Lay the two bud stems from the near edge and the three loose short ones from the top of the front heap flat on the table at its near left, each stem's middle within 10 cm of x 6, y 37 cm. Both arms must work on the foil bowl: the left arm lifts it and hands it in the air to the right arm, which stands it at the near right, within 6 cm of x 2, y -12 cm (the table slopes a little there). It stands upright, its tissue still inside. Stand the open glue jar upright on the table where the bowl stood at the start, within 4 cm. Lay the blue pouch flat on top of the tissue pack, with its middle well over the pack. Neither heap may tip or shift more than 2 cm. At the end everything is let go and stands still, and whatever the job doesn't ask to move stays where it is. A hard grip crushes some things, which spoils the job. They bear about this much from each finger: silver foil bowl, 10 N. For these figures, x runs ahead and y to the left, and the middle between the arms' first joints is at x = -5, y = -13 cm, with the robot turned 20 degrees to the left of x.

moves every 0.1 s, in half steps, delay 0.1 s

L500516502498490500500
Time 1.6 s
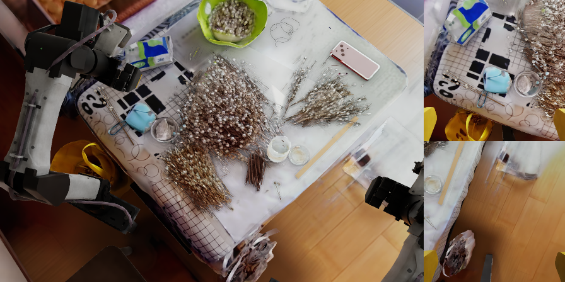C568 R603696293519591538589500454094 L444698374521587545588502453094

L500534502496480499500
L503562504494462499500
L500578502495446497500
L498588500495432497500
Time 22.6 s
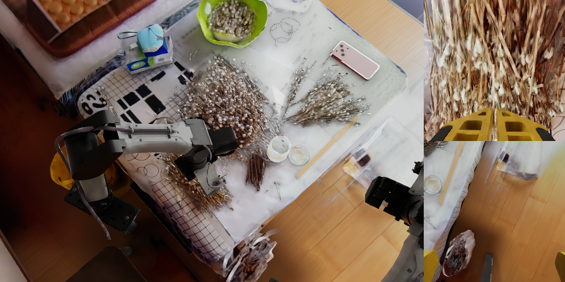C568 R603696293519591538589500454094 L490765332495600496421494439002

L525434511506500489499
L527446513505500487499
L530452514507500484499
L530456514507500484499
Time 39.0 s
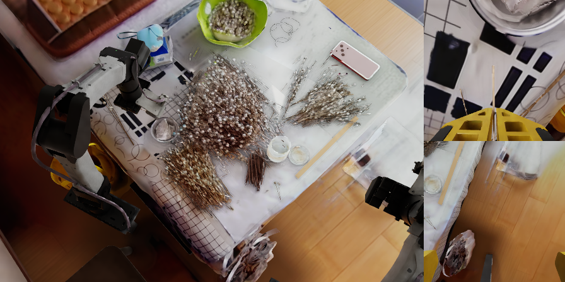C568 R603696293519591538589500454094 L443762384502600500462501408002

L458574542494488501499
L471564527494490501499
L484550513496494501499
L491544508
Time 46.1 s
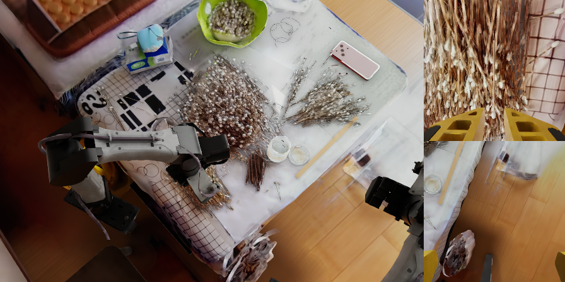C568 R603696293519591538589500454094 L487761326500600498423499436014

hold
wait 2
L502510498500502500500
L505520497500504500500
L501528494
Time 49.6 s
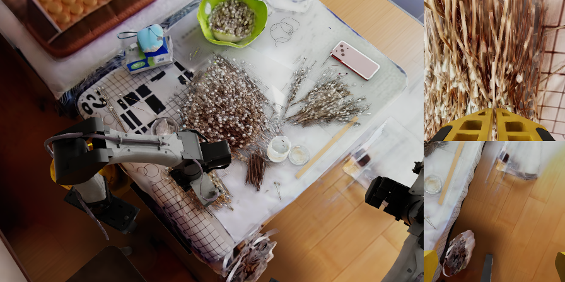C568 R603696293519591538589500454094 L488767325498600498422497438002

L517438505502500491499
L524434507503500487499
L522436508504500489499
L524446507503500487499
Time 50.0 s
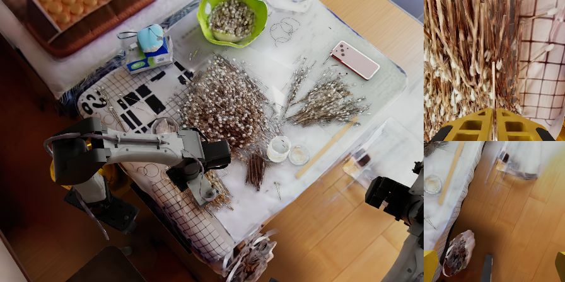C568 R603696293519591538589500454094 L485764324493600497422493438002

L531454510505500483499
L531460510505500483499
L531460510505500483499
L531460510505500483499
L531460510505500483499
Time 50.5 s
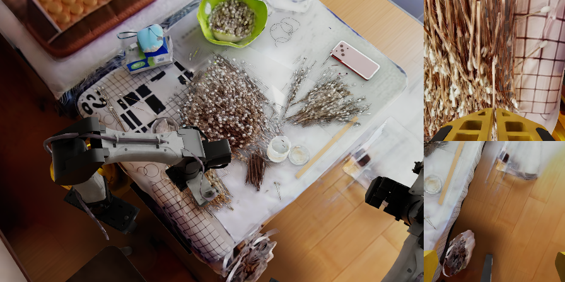C568 R603696293519591538589500454094 L486762324494600497422494438002

L524466507503500485499
L511480504502500491499
L502494502
hold
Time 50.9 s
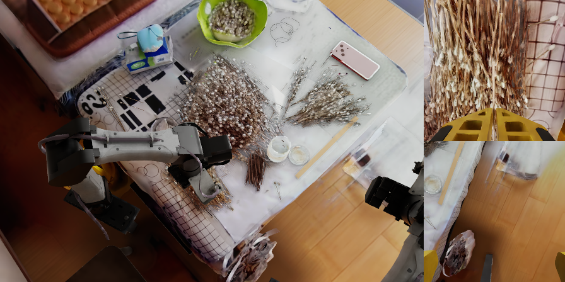C568 R603696293519591538589500454094 L489758325501600498422500438002

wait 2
L486498519500494500499
L469498537500490500499
L441500568500484500499
L416506585499480504499
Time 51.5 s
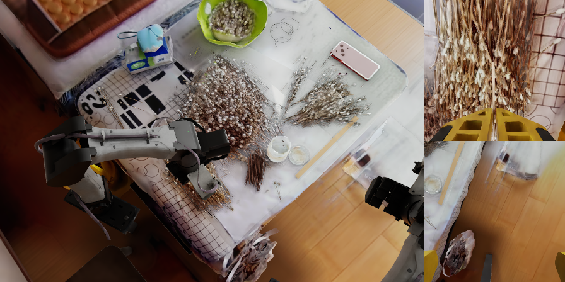C568 R603696293519591538589500454094 L485756333504600500427503431002

L396516597497476507499
L392522600497478507499
L390524601497480505499
L390524599495482505499
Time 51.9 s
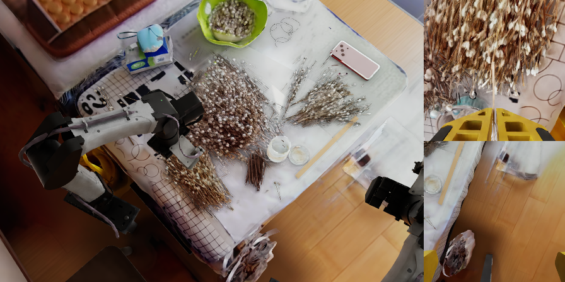C568 R603696293519591538589500454094 L470756350503600500441501420002

L394524598495482505499
L398526599496482503499
L409536603496482503499
L414542608498482500499
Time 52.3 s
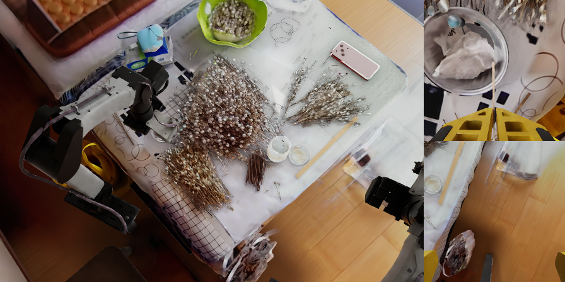C568 R603696293519591538589500454094 L450759370502600500457501410002

L425562591496484501499
L434580575494484501499
L455578548494488501499
L470568531494490501499
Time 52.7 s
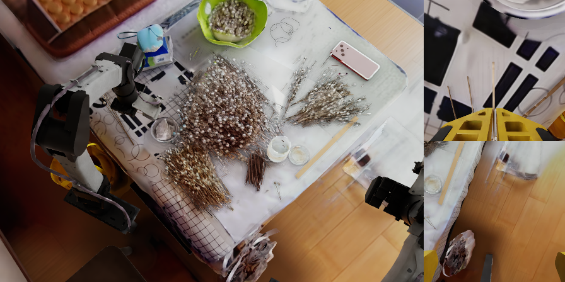C568 R603696293519591538589500454094 L440769383502600500467501406002

L483552516496496501499
L489546506
L494536499494500501499
L494532491492500502499
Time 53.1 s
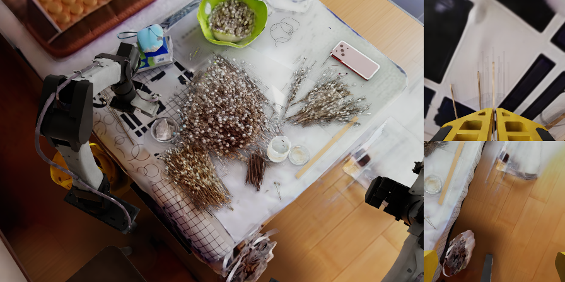C568 R603696293519591538589500454094 L439772385503600501468502405002

L492528489492500502499
L492526491492500502499
L494526491492498502499
L494526491492498502499
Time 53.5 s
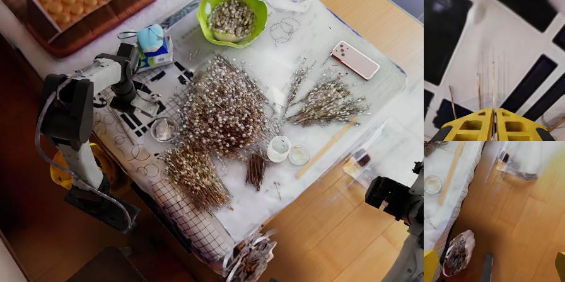C568 R603696293519591538589500454094 L439773385502600500467501405002

L494520493
L494512493
L496508493
L498506492
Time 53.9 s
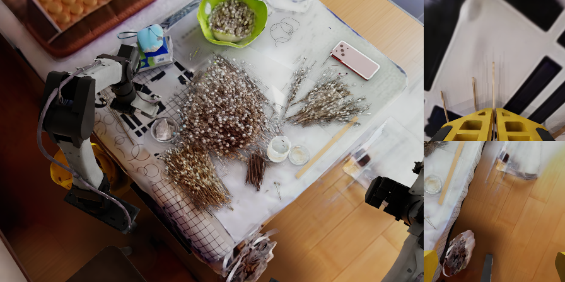C568 R603696293519591538589500454094 L438775385502600499468500405002

L498506492
L499504494
L499502496
hold
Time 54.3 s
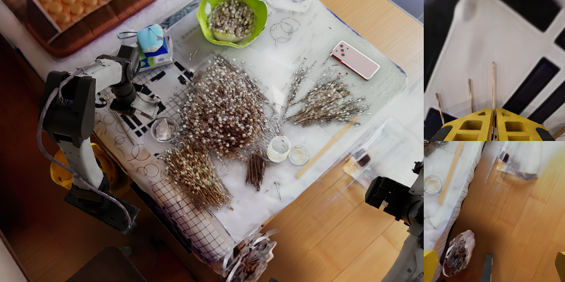C568 R603696293519591538589500454094 L438775384502600498468499405003

hold
L500502498500500500515
L500502498500500500515
L500502498500500500510
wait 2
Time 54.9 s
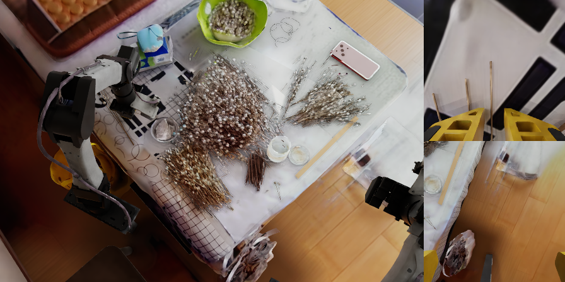C568 R603696293519591538589500454094 L438775384502600497468498405014

hold
L505472513508500498500
L507444525514500497500
L514422507512510498500
L521402494512520498500
L537400464510540498500
L553406440505556497500
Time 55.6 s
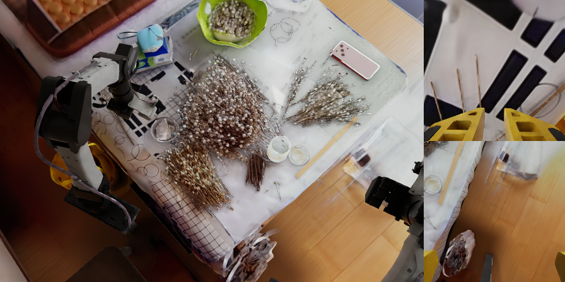C568 R603696293519591538589500454094 L438767379501600496462496407015

L568426414505568497500
L574448395507574496500
L578470375505576497500
L577480370504574497500
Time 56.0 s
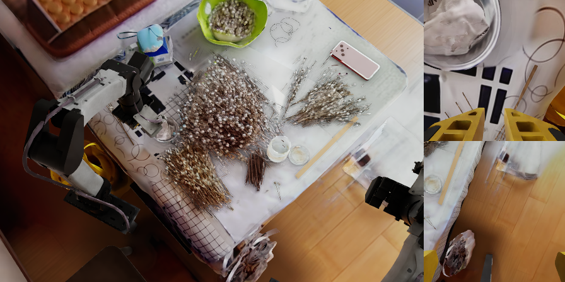C568 R603696293519591538589500454094 L453758360501600497426498432015

L577486370504570497500
L575488370502568498500
L575490368502566498500
L573490368502562498500
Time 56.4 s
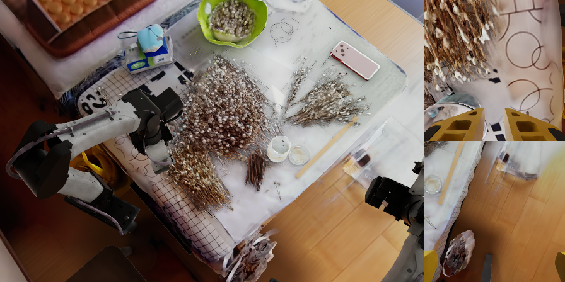C568 R603696293519591538589500454094 L466758340499600497406498465015

L568496374502558498500
L563502381502554498500
L550522406502546498500
L542540428500540498500
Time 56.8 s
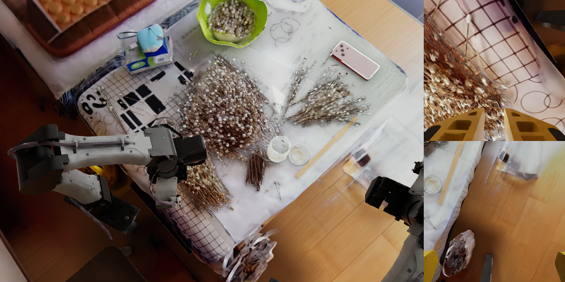C568 R603696293519591538589500454094 L479761318499600497400499504015

L525542452500526500500
L509536465500516502500
L506528478500508500500
L505524483
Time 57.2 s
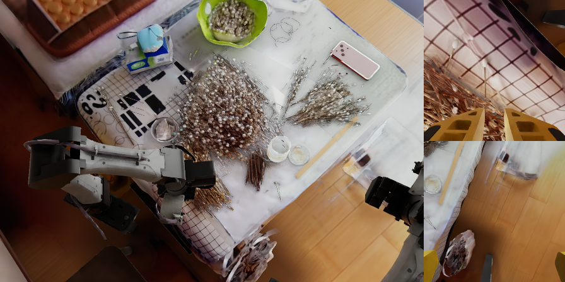C568 R603696293519591538589500454094 L482767313499600498401499512015

L501514487
L500506490
L503498493
L503498493
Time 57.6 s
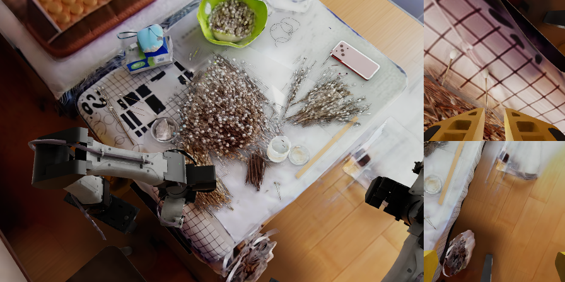C568 R603696293519591538589500454094 L482769312498600498401498513015

L503498493
L503498493
L503498493
L501498496
hold
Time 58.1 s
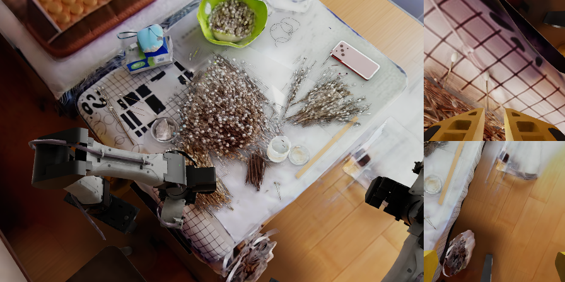C568 R603696293519591538589500454094 L482769312498600498401498513015

hold
hold
L505508495
L506518491500496500500
L504526489
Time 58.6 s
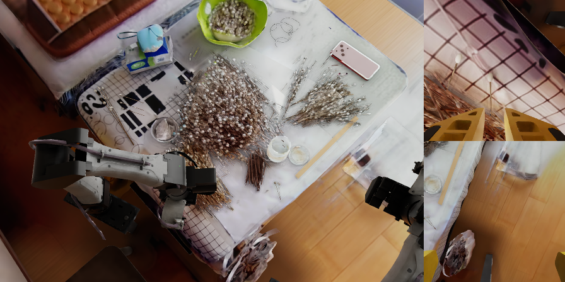C568 R603696293519591538589500454094 L484769311500600498401501513015

L498530490
L497524495
L495518497
L495512497
